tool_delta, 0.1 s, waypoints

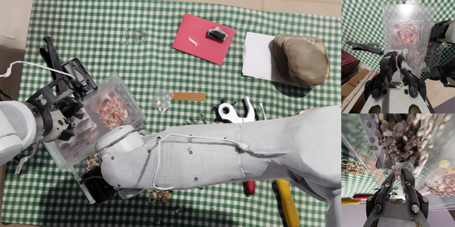R -62 922 83, 1 99 17, -55 -13 83, 14. L -190 836 140, 34 90 26, 59 1 -80, 0. Camera 941, 0 99 17, 100 0 0

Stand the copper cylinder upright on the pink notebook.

R499499500501500500486 L496502502499499500500
